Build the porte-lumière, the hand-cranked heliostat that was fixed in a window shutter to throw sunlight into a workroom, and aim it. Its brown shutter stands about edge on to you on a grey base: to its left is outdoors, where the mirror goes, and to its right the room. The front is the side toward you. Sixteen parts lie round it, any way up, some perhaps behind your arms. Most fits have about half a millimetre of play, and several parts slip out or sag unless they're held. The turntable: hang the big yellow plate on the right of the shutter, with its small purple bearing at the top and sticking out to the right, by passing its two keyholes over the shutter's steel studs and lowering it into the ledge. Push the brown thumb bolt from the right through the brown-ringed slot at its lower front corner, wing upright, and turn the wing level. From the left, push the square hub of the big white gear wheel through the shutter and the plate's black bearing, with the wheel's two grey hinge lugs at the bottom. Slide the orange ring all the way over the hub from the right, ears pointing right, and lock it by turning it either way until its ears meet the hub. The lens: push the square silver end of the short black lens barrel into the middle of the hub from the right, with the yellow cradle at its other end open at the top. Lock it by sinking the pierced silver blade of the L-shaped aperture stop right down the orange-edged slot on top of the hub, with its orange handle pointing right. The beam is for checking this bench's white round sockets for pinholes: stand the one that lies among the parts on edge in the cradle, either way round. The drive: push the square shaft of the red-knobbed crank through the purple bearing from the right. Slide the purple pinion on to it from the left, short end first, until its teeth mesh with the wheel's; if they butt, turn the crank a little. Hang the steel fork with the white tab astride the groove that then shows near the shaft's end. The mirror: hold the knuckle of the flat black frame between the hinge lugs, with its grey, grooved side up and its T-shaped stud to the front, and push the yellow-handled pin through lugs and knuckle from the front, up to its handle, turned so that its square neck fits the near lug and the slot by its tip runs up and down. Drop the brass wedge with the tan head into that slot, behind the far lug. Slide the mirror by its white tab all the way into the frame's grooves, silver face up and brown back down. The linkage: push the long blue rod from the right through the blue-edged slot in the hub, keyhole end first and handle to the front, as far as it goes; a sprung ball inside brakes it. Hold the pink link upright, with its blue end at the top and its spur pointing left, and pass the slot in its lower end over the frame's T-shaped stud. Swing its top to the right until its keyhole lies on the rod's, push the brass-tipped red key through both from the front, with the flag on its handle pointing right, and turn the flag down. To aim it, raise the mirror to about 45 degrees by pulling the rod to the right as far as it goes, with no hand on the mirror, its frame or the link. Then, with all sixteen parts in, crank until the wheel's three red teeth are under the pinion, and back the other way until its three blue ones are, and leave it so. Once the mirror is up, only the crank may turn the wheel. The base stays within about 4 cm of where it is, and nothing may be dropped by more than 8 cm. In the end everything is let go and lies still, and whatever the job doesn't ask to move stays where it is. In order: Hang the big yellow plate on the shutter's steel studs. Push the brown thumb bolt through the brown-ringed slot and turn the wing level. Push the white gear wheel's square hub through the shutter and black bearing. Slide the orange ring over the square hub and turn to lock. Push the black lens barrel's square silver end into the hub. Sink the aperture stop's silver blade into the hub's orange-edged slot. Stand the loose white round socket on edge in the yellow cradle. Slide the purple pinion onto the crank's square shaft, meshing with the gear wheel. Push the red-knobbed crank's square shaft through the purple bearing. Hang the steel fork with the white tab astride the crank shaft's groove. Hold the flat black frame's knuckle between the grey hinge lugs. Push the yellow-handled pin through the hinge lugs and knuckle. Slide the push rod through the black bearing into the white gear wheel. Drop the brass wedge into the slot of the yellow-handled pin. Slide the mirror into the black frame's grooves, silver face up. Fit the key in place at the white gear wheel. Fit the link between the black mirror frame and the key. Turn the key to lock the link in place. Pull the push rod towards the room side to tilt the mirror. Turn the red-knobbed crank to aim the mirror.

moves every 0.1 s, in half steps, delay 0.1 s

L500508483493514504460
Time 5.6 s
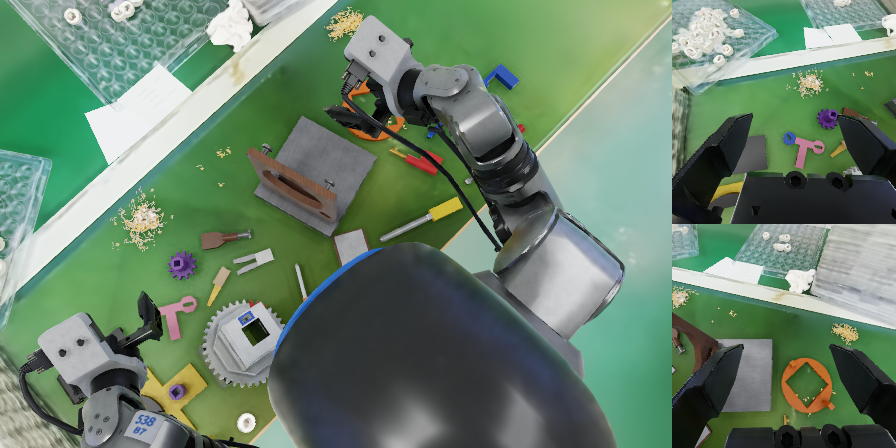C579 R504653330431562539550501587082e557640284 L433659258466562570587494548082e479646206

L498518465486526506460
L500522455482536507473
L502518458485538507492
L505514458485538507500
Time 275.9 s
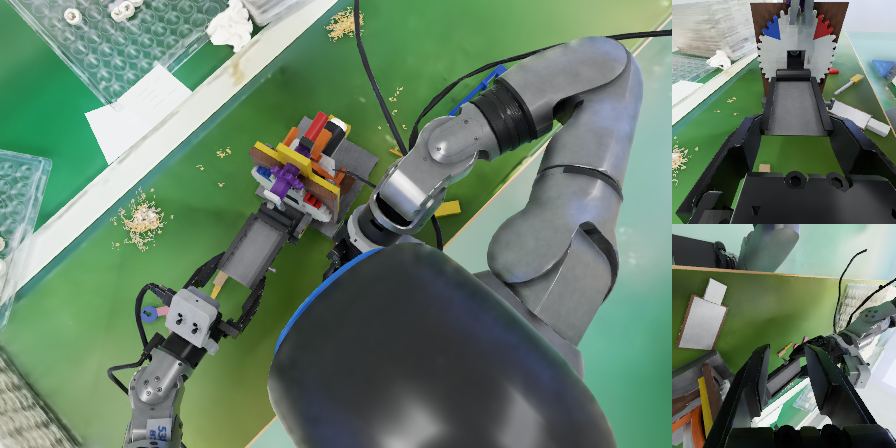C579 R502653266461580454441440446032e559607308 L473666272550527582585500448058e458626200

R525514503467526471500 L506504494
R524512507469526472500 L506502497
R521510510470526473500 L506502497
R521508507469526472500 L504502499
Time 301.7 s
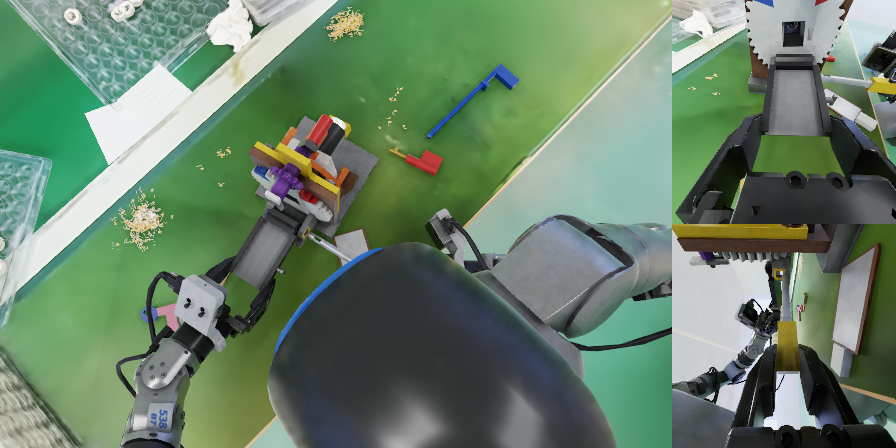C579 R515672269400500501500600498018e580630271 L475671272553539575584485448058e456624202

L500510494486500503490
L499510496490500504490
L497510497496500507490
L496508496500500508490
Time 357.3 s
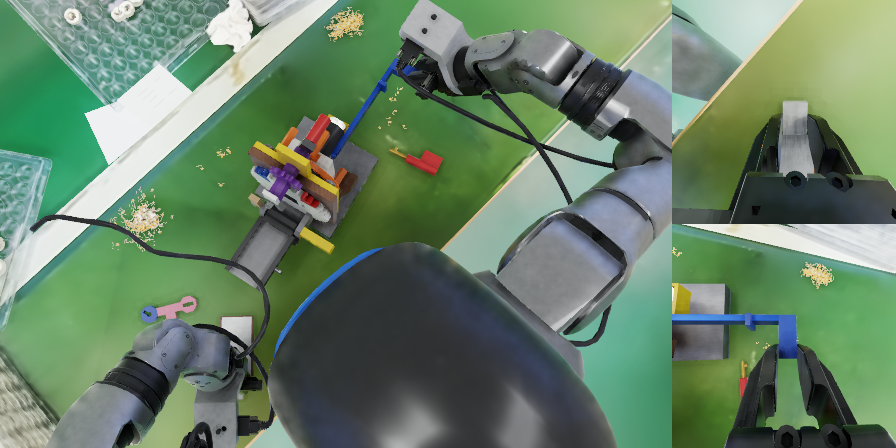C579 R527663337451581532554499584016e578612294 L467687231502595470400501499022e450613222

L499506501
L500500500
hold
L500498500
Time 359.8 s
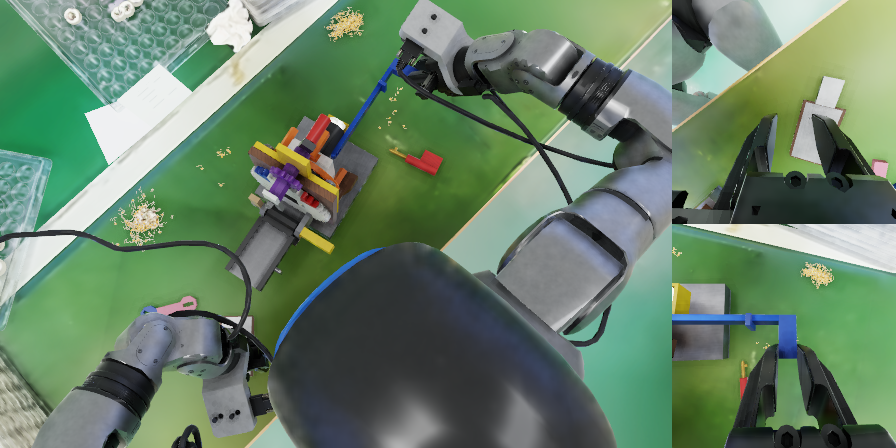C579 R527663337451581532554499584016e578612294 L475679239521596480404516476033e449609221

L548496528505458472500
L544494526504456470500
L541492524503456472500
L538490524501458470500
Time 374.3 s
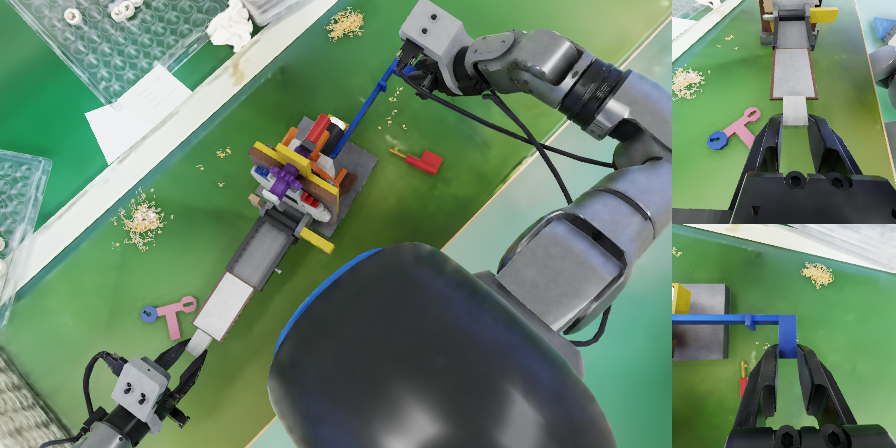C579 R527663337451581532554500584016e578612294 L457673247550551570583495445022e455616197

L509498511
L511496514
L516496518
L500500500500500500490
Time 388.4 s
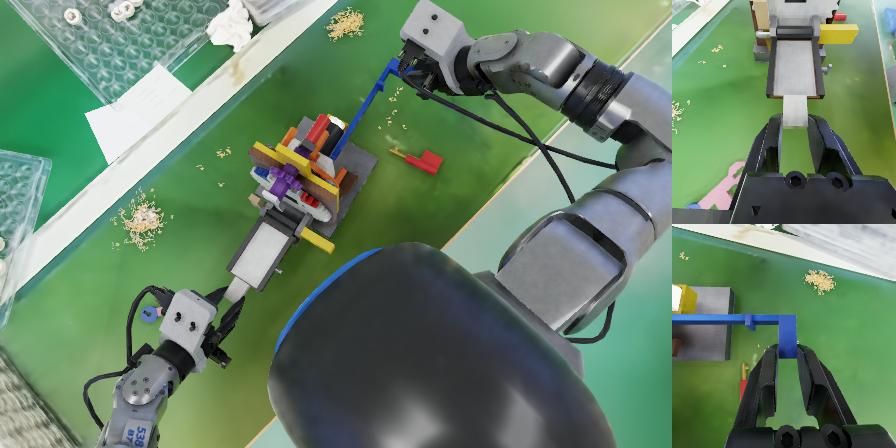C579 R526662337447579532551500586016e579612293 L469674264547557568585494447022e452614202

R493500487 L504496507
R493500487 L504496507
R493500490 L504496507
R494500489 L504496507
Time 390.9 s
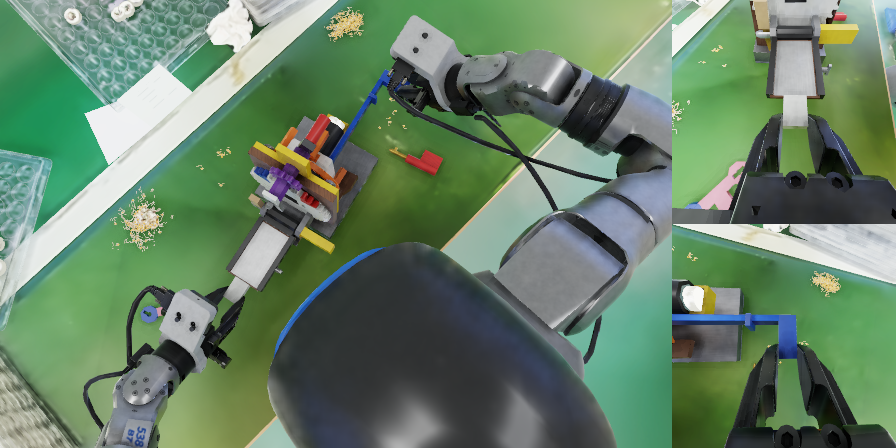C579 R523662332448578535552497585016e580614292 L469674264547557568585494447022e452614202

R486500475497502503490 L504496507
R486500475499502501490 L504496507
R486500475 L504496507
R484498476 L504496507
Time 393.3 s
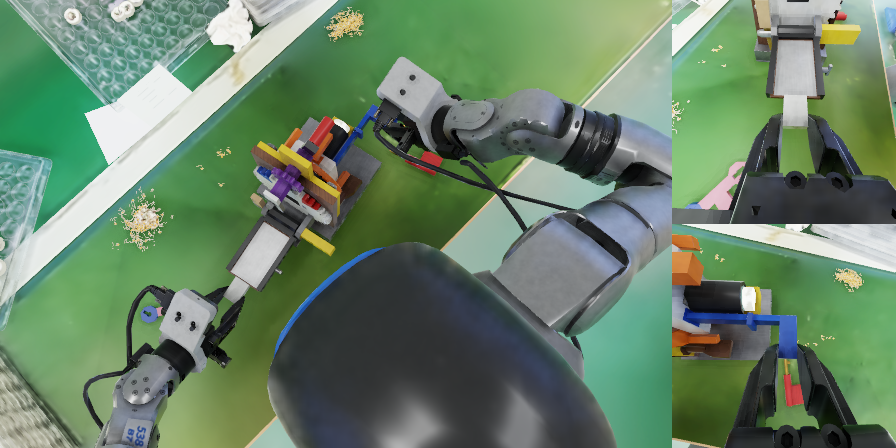C579 R519662320447577535554499584016e581618288 L469674264547557567584494447022e452614202

R497500492 L503496506
R496502493 L503496506
R494504494 L503496506
R494506494497496503490 L503496506
R493508496499496504490 L503496506
R493508496499496504490 L503496506
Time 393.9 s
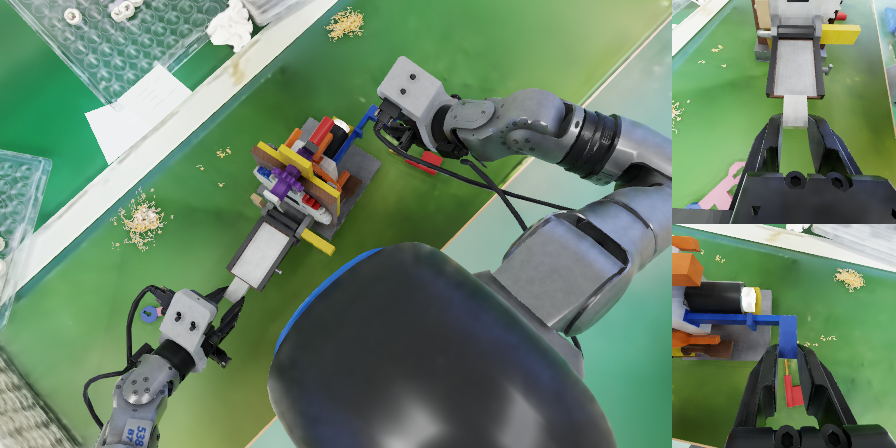C579 R519662320446577535554499584016e581618288 L469674264547557567584494447022e452614202

R494510494 L503496506
R494508494 L503496506
R496508493 L503496506
R496506493 L503496506
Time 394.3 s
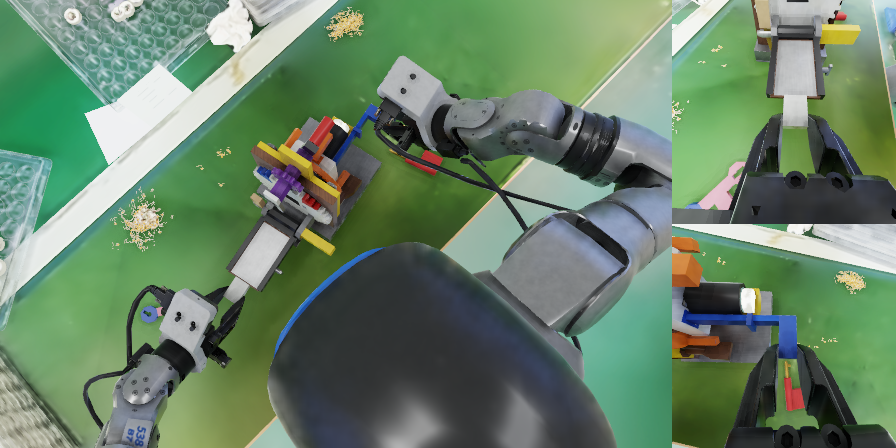C579 R518662320445576535553500585016e581618287 L469674264547557567584494447022e452614202

R496506493 L503496506
R496506493 L503496506
R496506493 L503496506
R496506493 L503496506
R496506493 L503496506
R497502492 L503496506
R497500489 L503496506
R497500489 L503496506
R498500490 L503496506
R498502490 L503496506
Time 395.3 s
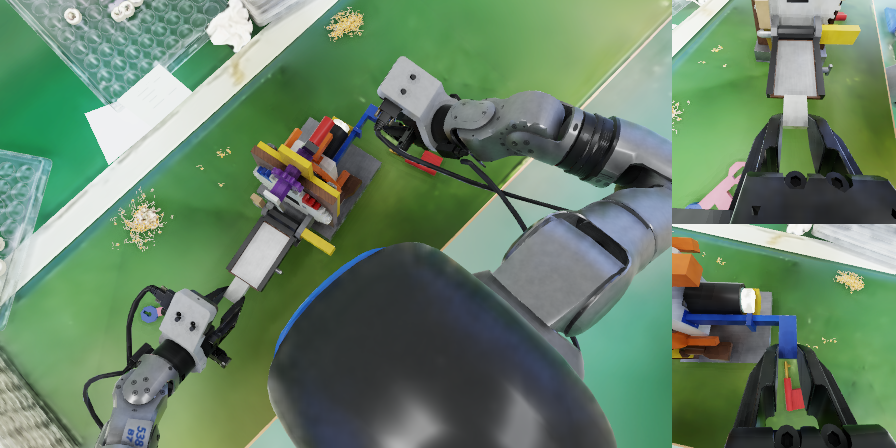C579 R518662320445576535553500585016e581618287 L469674264547557567584494447022e452614202

R498502490 L503496506
R498502490 L503496506
R497502492 L503496506
R497502492 L503496506
R497502492 L503496506
R499502493 L503496506
R499502493 L503496506
R499502493 L504496504
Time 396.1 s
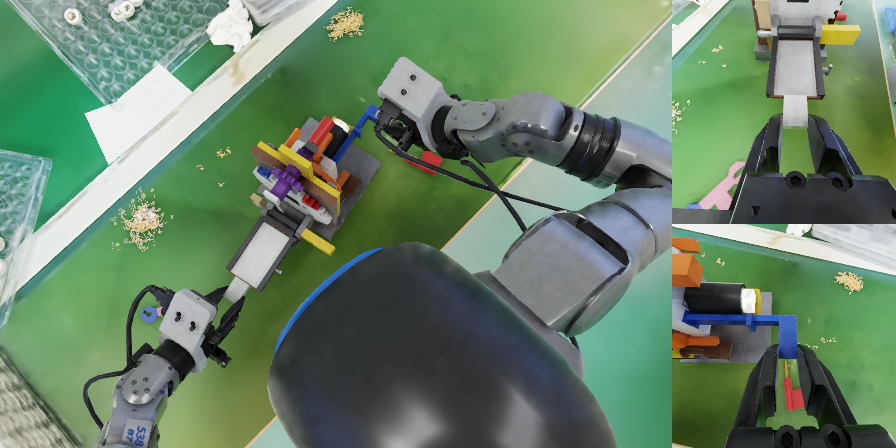C579 R518662320445576535554499584016e581618287 L469674264547557567585494447022e452614202

R499502493 L503496506
R496502490 L503496506
R493502485 L503496506
R493502487 L504496504
R491504486497498500490 L503496506
R490504485 L503496506
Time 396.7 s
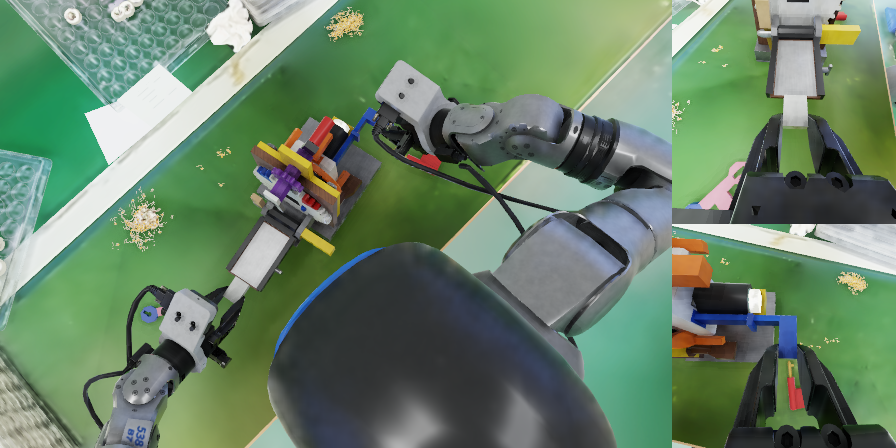C579 R518662319445576535553500585016e581618287 L469674264547557567585494447022e452614202

R493502487497498503490 L503496506
R491502483496496504490 L503496506
R490502482496496504490 L504496504
R491502483 L504496504
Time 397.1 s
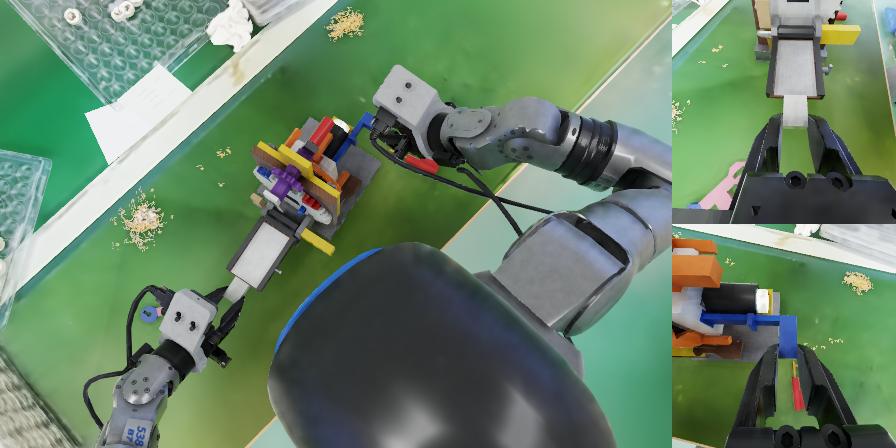C579 R517662317444575534552501585016e581619287 L469674264547557567585494447022e452614202

R491502483499500501490 L503496506
R490502482 L503496506
R490502482497496503490 L504496504
R490502482496492504490 L504496504
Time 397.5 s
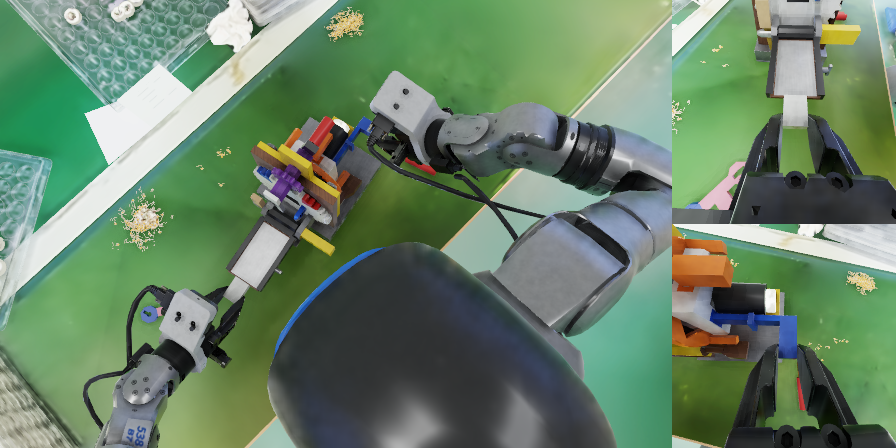C579 R516662315443575534553501585016e581620286 L469674264547557567585494447022e452614202

R487502479496492504490 L503496506
R484506482496494501490 L504496504
R481506479496496501490 L504496504
R481506479496496504490 L504496504
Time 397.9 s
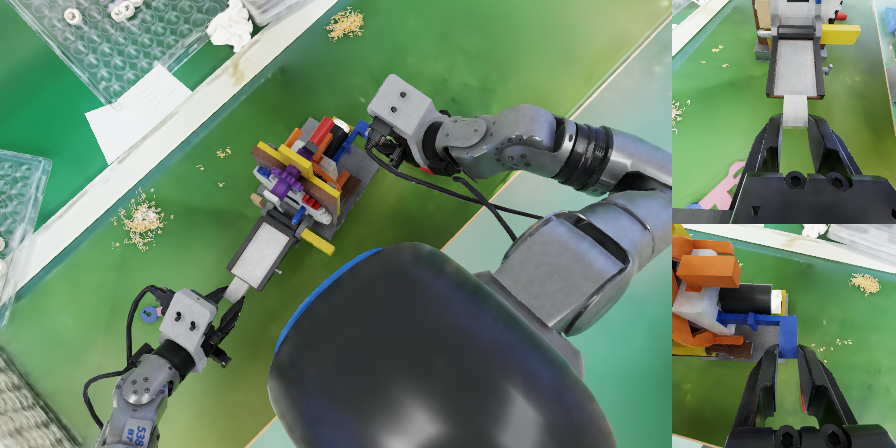C579 R515662314443575533551502586016e581620286 L469674264547557567585494447022e452614202

R491500477494496506490 L504496504
R497492475494492509490 L504496504
R497492472497492506490 L504496504
R491498480500492503490 L504496504
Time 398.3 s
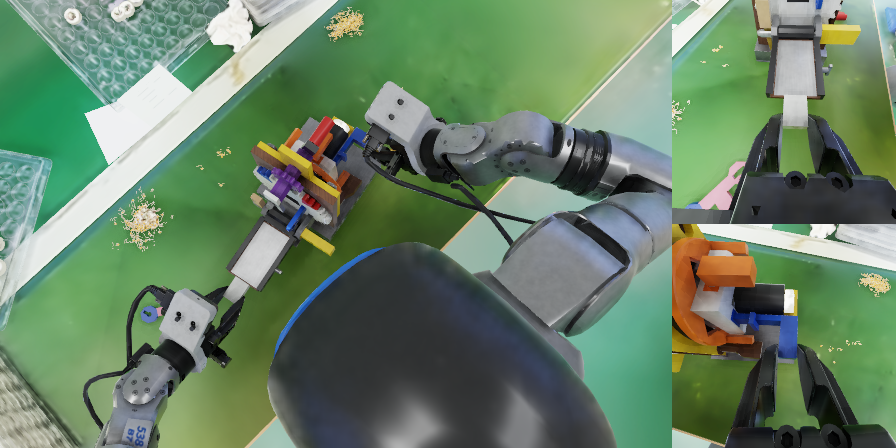C579 R514662312440574531550504587017e580621286 L469674264547557567585494447022e452614202

R481508482500494500490 L503496506
R473516482496494501490 L503496506
R479512487497496503490 L503496506
R500500500500500500490 L503496506
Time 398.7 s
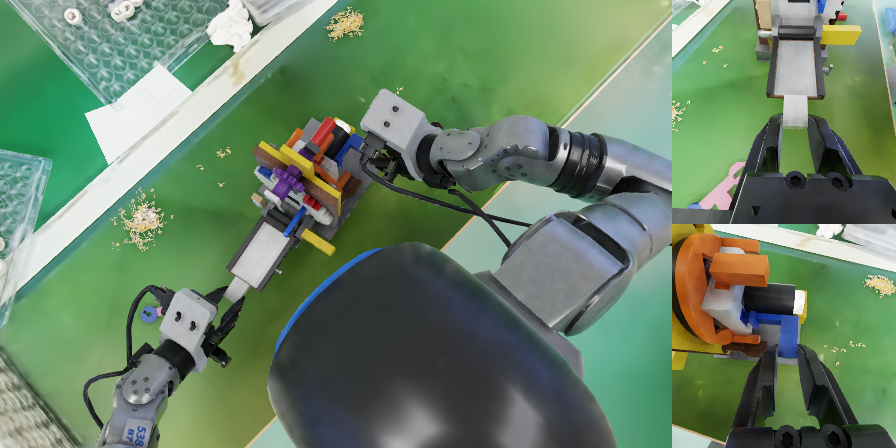C579 R512663310441575530548503588017e580622286 L469674264546557568585494447022e452614202

R500500500500500500490 L504498504
L504498504
R499504496 L504498504
R499504496 L504498504
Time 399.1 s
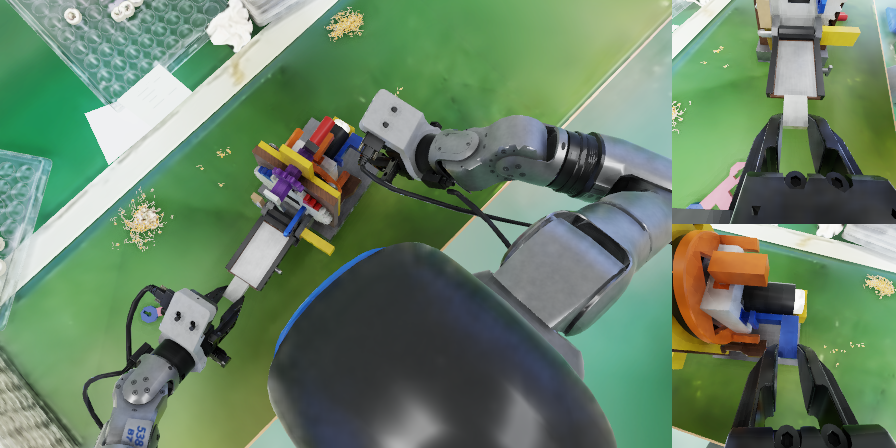C579 R512663310441575530548502588017e580622286 L468674264546557568585494447022e452614202

R499502496 L504498504
R496502493 L504498504
R493502490 L504498504
R493502487 L504498504
R493500487497498503490 L504498504
R491498486496498504490 L504498504
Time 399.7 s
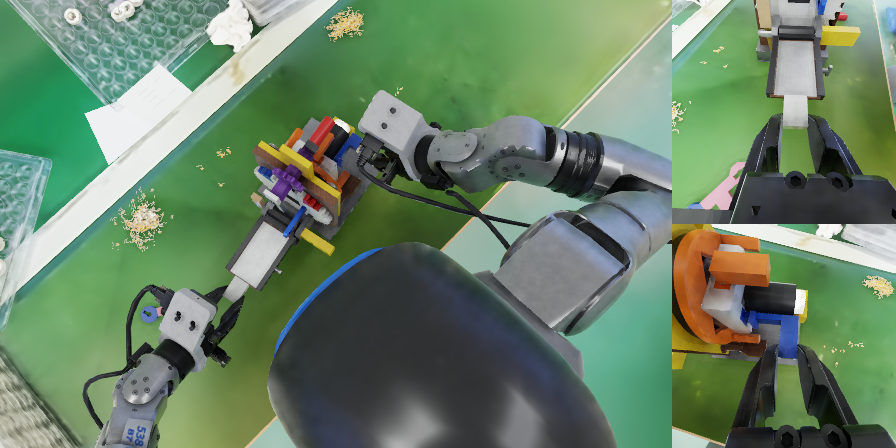C579 R512663310441575531548501588017e579622286 L468674264546557568585494447022e452614202

R490500485 L504498504
R486504483 L504498504
R483510486497500500490 L504498504
R486508489 L504498504
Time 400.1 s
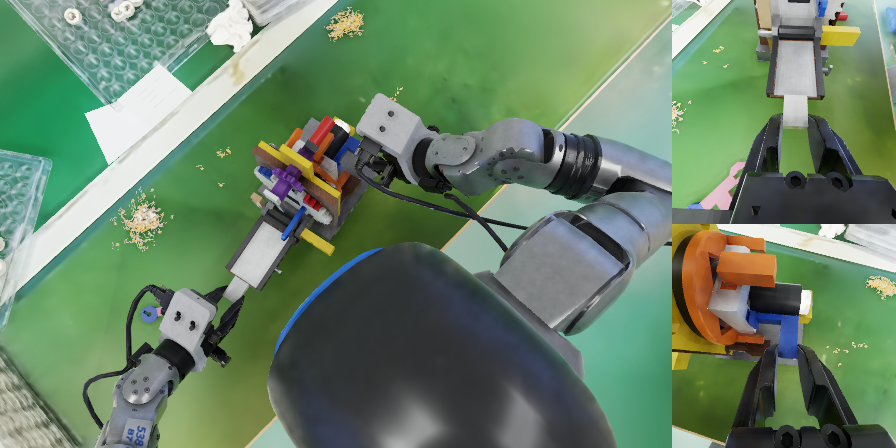C579 R512663309442575531548501588017e579623286 L468674264546557568585494447022e452614202

R500500500500500500490 L506498503
R500500500500500500490 L506498503
L506498503
R497504494 L506498503
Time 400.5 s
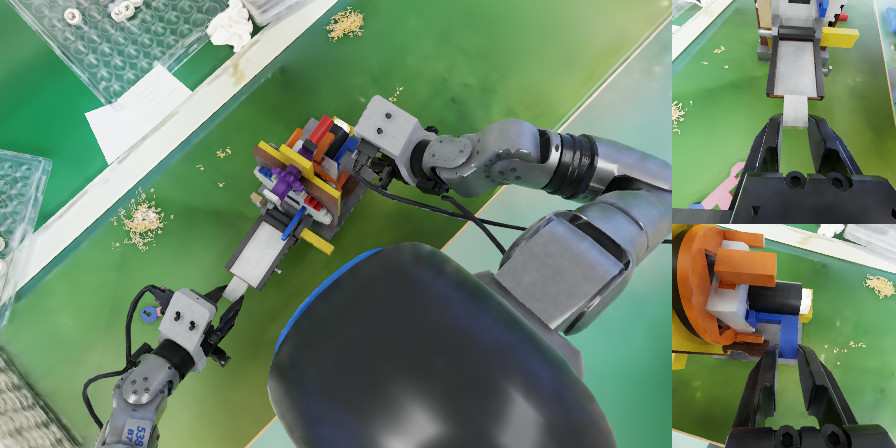C579 R511663309443576532548500588017e578623287 L468674264546557568585494447022e452614202

R499502496 L506498503
R497502497 L506498503
R497502494 L506498503
R499500493 L506498503
R496500493 L506498503
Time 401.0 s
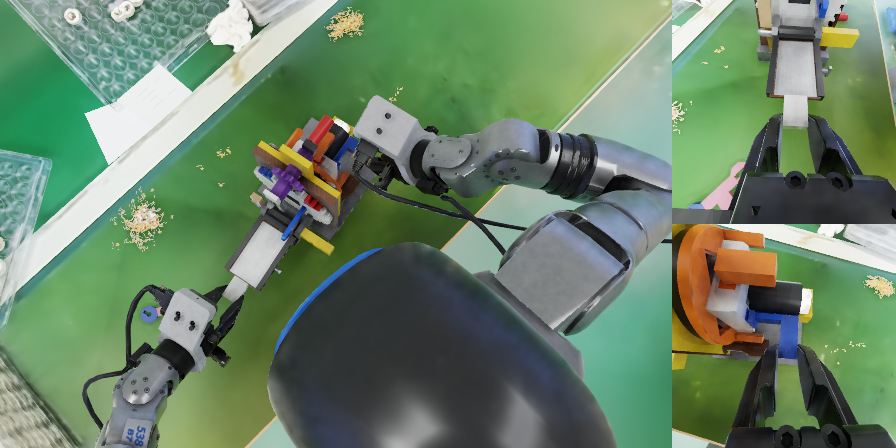C579 R511663309443576532548499588017e578623287 L468674264546557568585494447022e452614202

R494500492 L506498503
R494500489 L506498503
R493500490 L506498503
R494500492 L506498503
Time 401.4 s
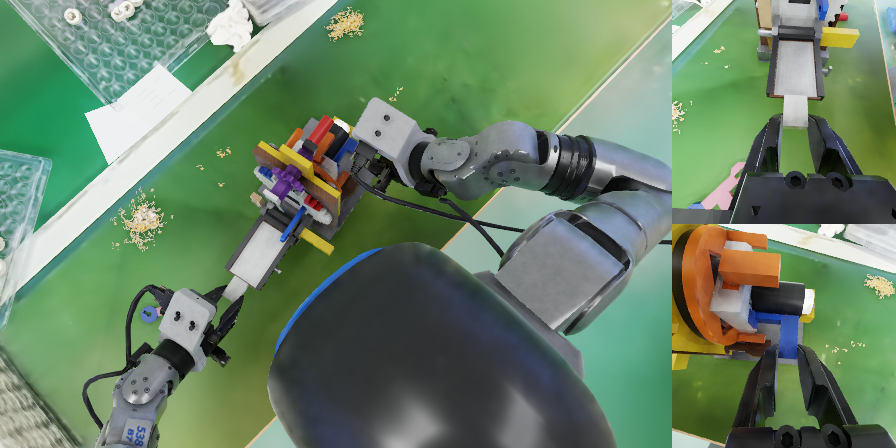C579 R511663309443576532548499588017e578624287 L468674264546557568585494447022e452614202

R494500492 L506498503
R494500492 L506498503
R494500492 L506498503
R494500492 L506498503
R494500492 L506498503
R494500492 L506498503
R494500492 L506498503
R497500494499498501514 L504498501500502500514
R500500497499500501509 L501498499499500499509
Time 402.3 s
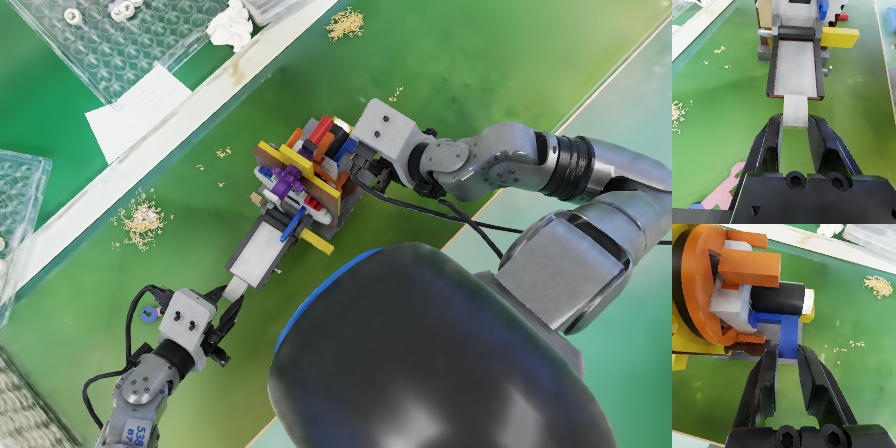C579 R511663308444576533548498587017e578624287 L468674264546557568585495448023e452614202

R500500497499500501506 L501498499499502499506
L499498496
R511488497 L490488485
R521476493 L481480473
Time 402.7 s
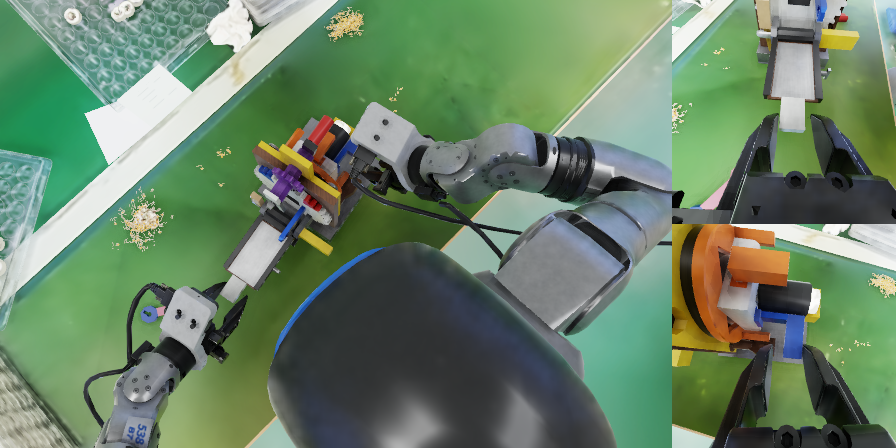C579 R511663307443576531547500588026e578623286 L468673264546557568585494447031e452614202

R527464490 L481472470
R524460493 L487468476503502497500
R541466510503512514500 L514462497510514496500
R564476535506522523500 L536458518518522496500
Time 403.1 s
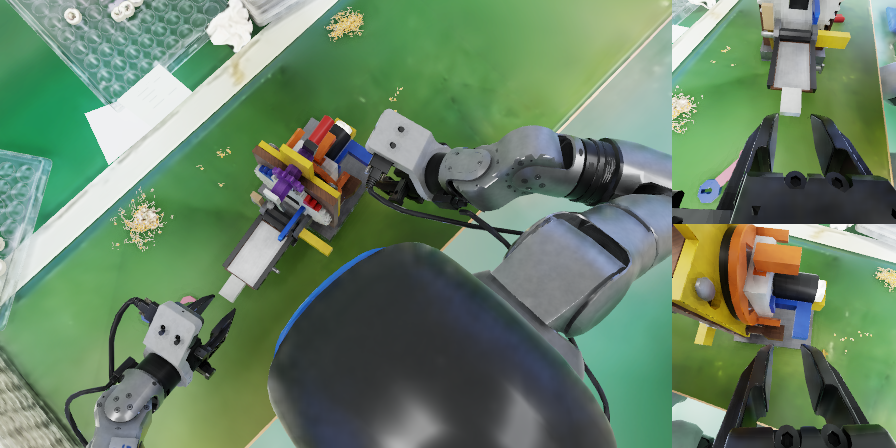C579 R515659301441577525546506589026e583619282 L466669260547557568584494447031e453610199

R575488554514516531500 L553456529523530497500
R574492562524502532500 L557456528524534498500
R561500555524498521500 L541468518517526500500
R561516540523494511518 L537474511516524501494
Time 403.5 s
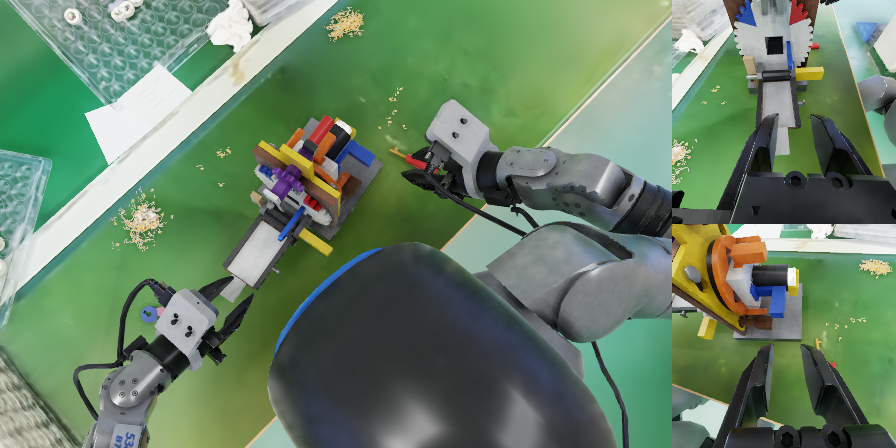C579 R526658304429565528549517585026e591614266 L474662266558546567575500434031e452611201

R565534533518494507518 L538476510516524501494
R574546528517496503510 L541474512518526501500
R569560515513498501500 L540476511518526501500
R565568511510500501500 L541478510520526503500
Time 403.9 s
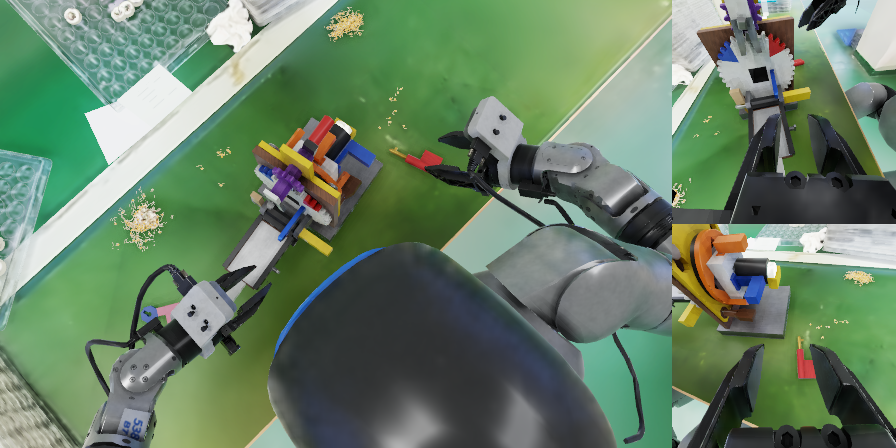C579 R535663309422555530544514589043e590616260 L481658268567540562566507425025e451612204

R559572508507502499500 L538482507520524503500
R548568502504504499500 L538484507520524503500
R535562498501504499500 L534488505520522503500
R528554497500506497500 L530492504518520504500e504522510
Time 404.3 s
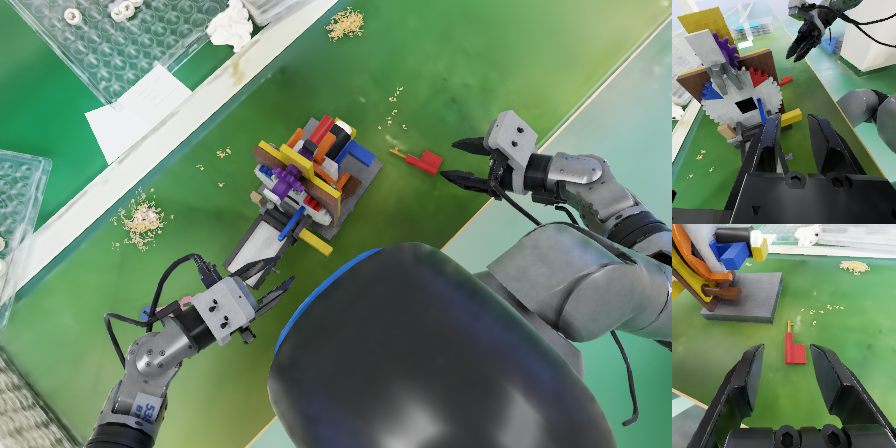C579 R541673310418549531542514590043e586623259 L488654271576532556554516417025e451615207

R524542496500504494500 L518494501513514504500e504518504
R518532498500504494500 L516496501513512504500
R514524500501504493500 L516498501511512503500
R511522500501504493500 L517502500511512503500
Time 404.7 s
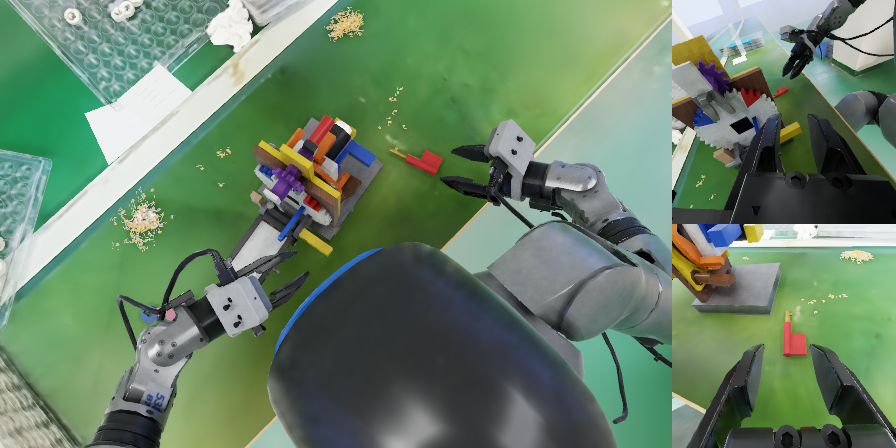C579 R542678310418547531543515589043e584627260 L493653272581528552547524415025e452618209

R511520500500504492500 L514502497509510503500
R511518503499504493500 L514502497509510503500
R511518503499504493500 L516502498509510503500
R511518503499504493500 L513502498507508501500
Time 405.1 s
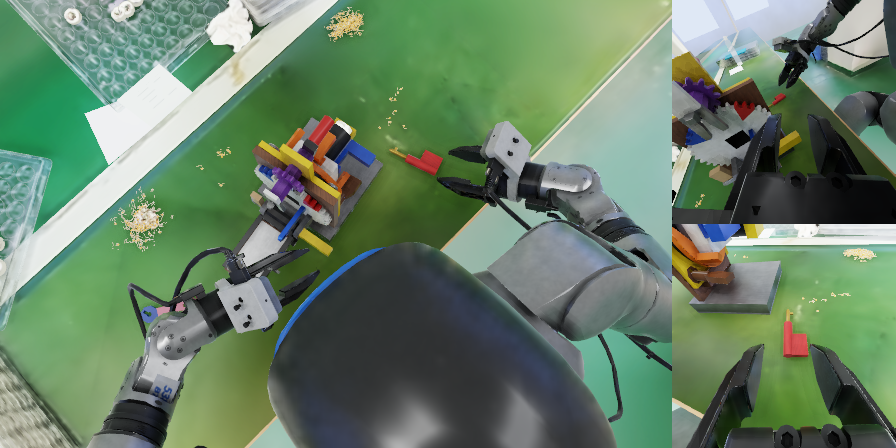C579 R541679310417547531542515589043e583628260 L496653272584525549541530414025e452621211

R513516501501504493500 L506502497504506501500
R513514498501504493500
R516512498501504493500 L499502496
R514512500500504492500 L499502496
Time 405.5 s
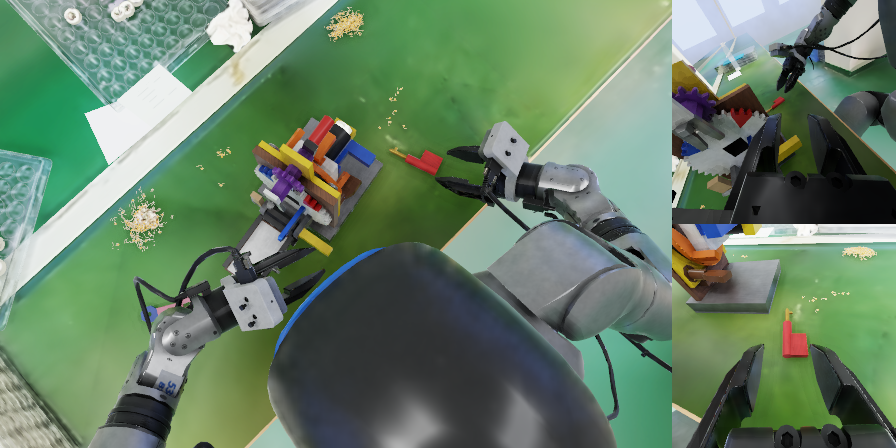C579 R540680310417547532543515589043e582629261 L497653272585524547539532414025e453622212

R514512500500504492500 L499502496
R514512500500504492500 L500502497
R511508500
R510506498
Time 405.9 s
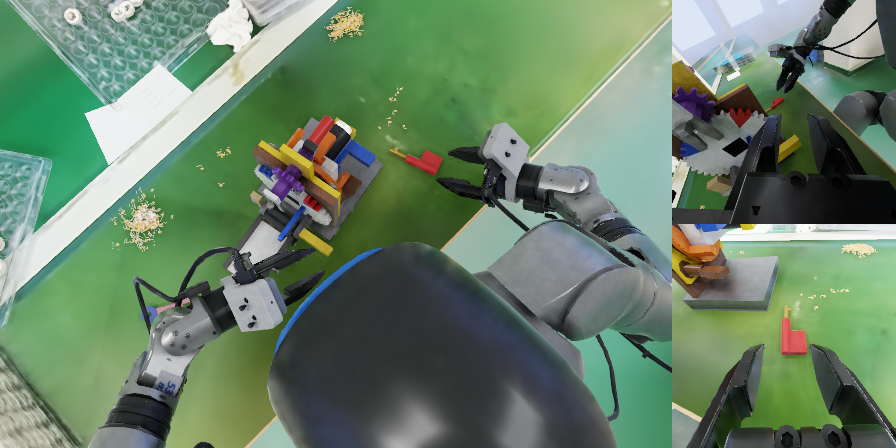C579 R541681310419548532544514589043e582629261 L497653272585524547538532413025e453622212

R506504500
hold
hold
hold
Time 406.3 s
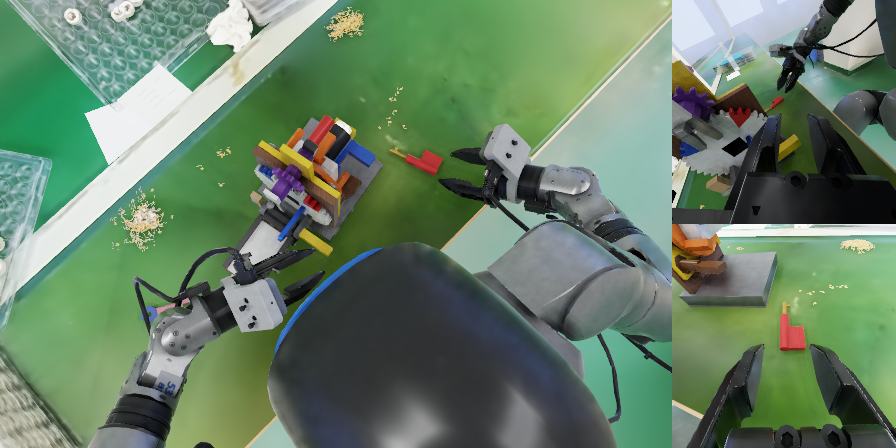C579 R542681310419550533544514589043e582629261 L497653272585524546538532413025e453622212

R497508506
R492514511
R486520514501500499500
R486520514
R483520511
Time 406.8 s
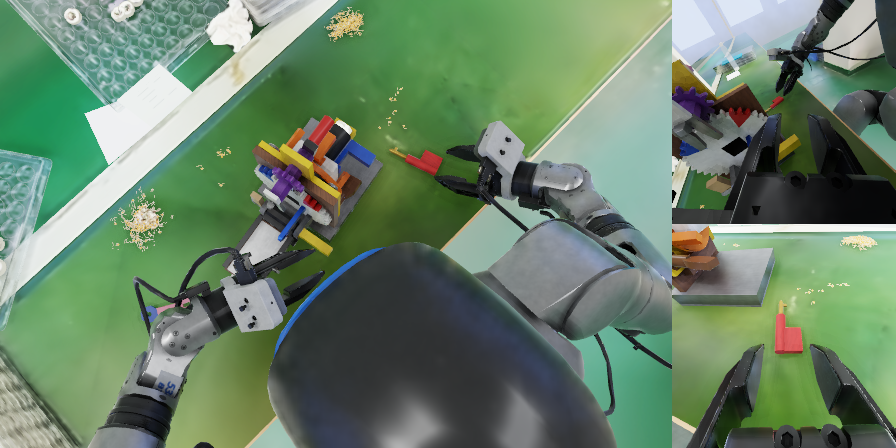C579 R541684312420550533544513589043e581630263 L497653272585524546538532413025e453622212

R482518507
R482514504
R484510504
R487506504
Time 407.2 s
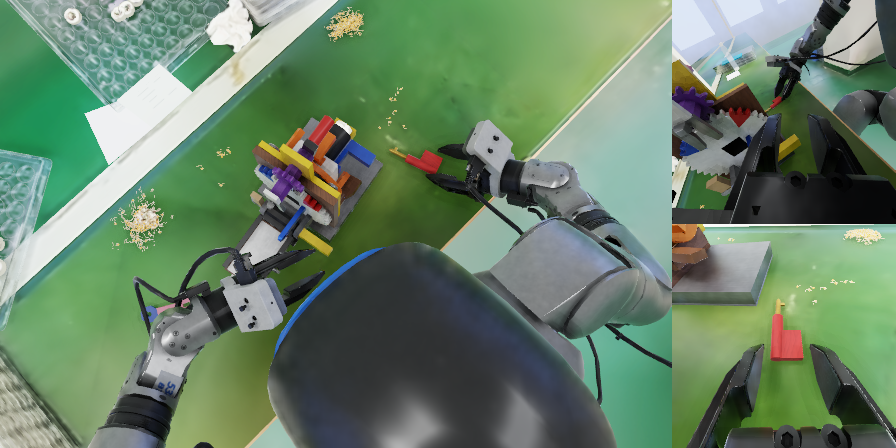C579 R538687314420551533545513589043e578633265 L497653272585524546538532413025e453622212

R489506503
R492502503
R494502500
R496502499500500500460
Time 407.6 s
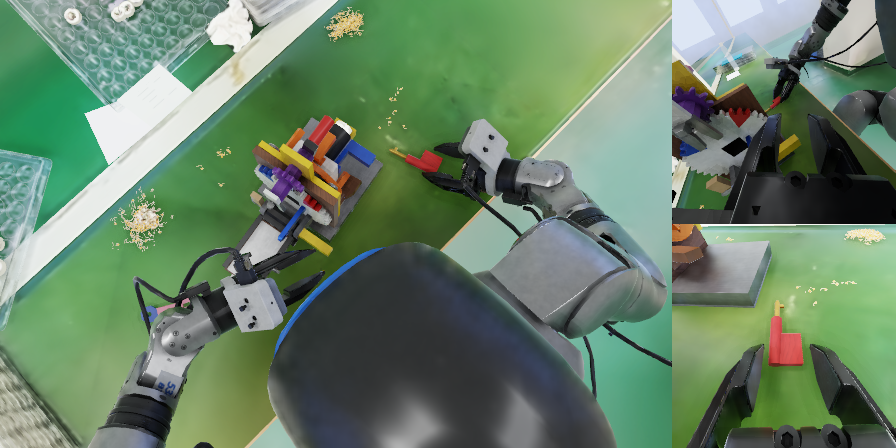C579 R537687314420550533544512589043e578633265 L497653272585524546538532413025e453622212

R496502499500500500460
R494500497500500500471
R494500497500500500472
R496500499500500500472
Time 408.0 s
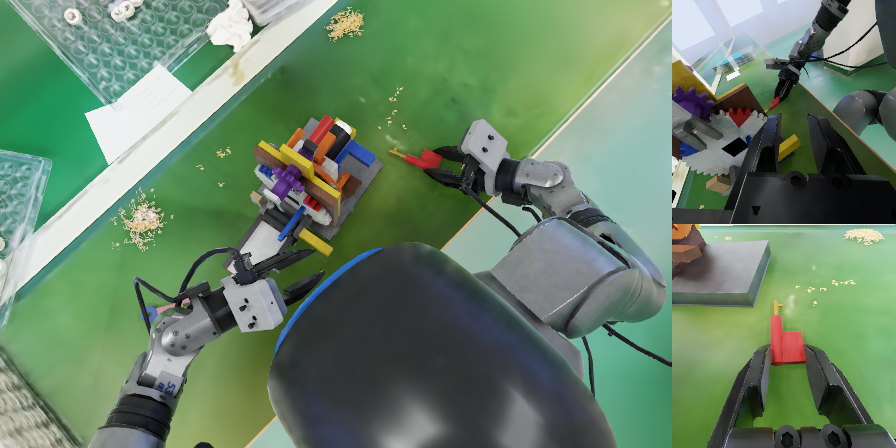C579 R537688314421551534545512589030e578633265 L497653272585524546538532413025e453622212

hold
hold
R500488500
R500478500
R499454501
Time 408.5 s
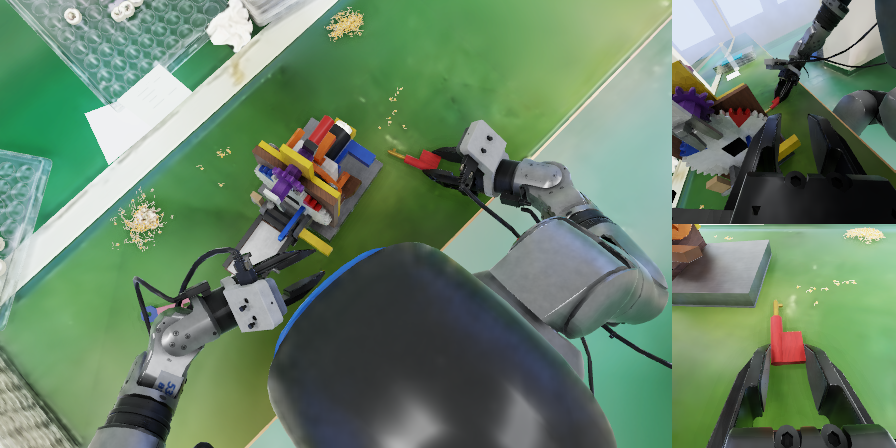C579 R537687314421552533545512588030e578633264 L497653272585524546538532413025e453622212

R496436507
R494448511503502506490
R496468516504502507490
R499484516504504504490
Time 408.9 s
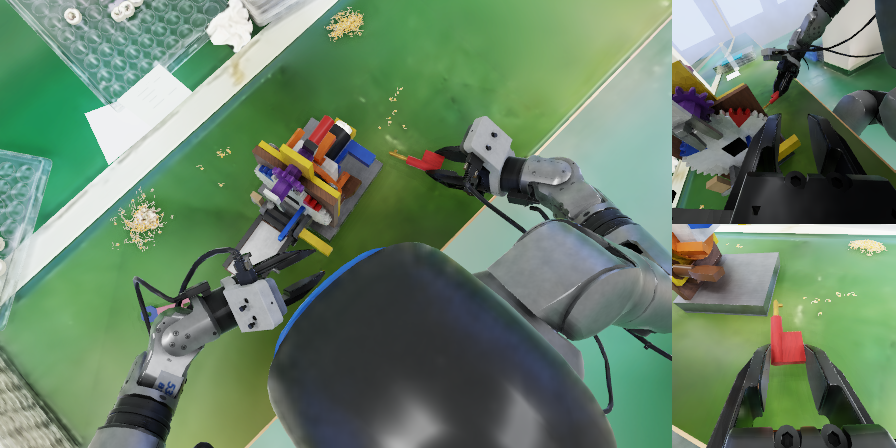C579 R537681312421553531543513589030e582629263 L497653272585524546538532413025e453622212

R502486516506504503490
R503488514504504501490
R504488513
R503490511
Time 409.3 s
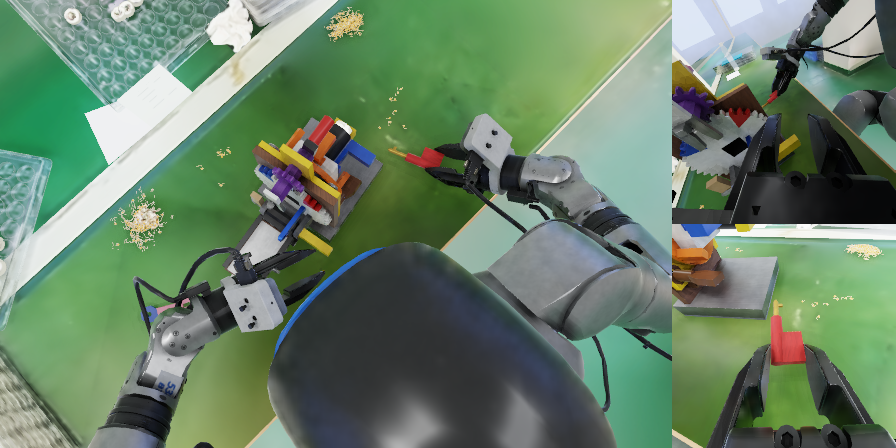C579 R536680313421552532544513589030e582629263 L497653272585524546538532413025e453622212

R501494507
R501498504
hold
hold
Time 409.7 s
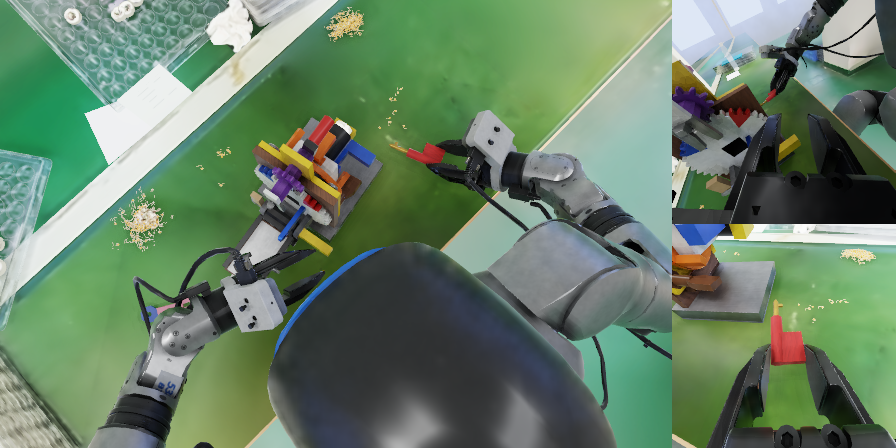C579 R537679314421551533545512589030e583628262 L497653272585524546538532413025e453622212

hold
R496470473507488504490
R490442445514476506490
R475422431521464510490
R464420431524458510490
R458432434523456508490
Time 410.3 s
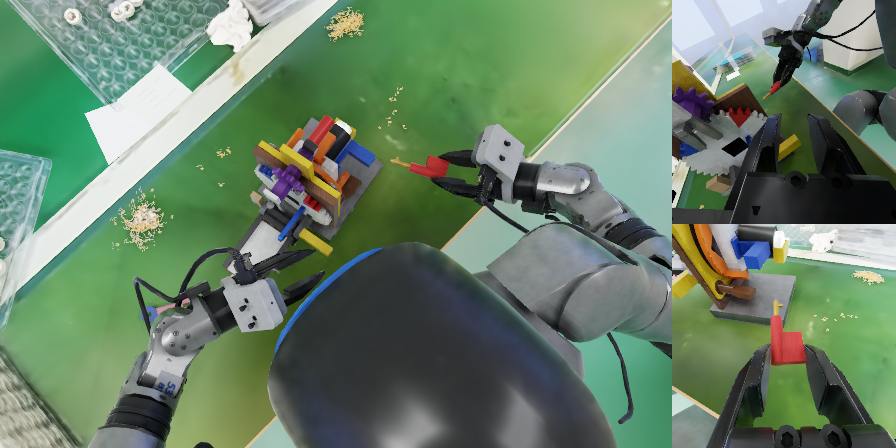C579 R536670305415546526533507594030e586623258 L497653272585524546538532413025e453622212

R457442435523458508490
R456454440523458508490
R456462440520458508490
R453474442518458510490
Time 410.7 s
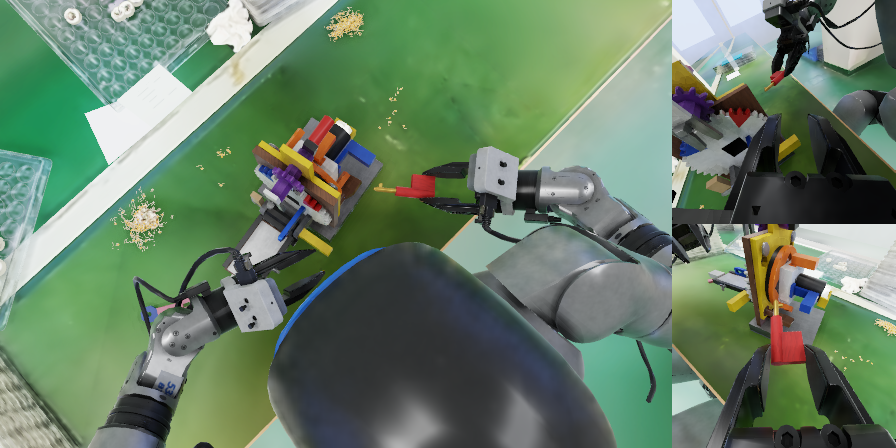C579 R529660296409539511510494599030e588619256 L497653272585524546538532413025e453622212

R450482442517458511490
R446490447516458513490
R446496450514460514490
R464500462509472508490e483528509
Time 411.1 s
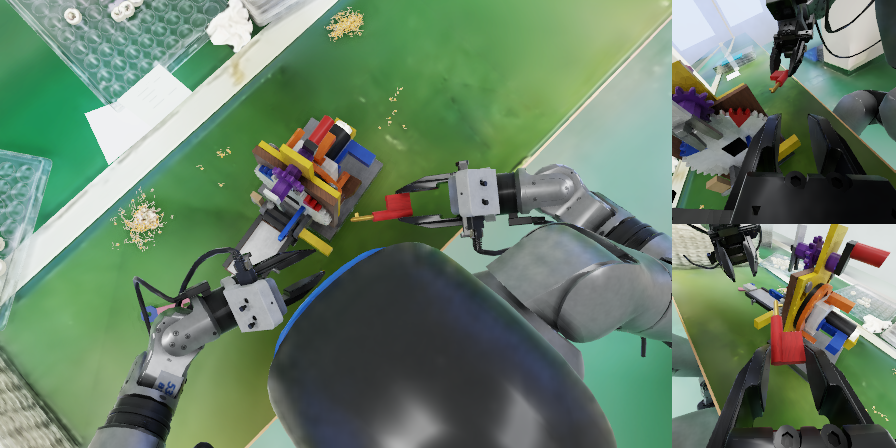C579 R520655289405532493487482597030e587621259 L497653272585524546538532413025e453622212

R471506466504478507490
R471506469504478507490
R469506472506478508490
R473508473503480508490
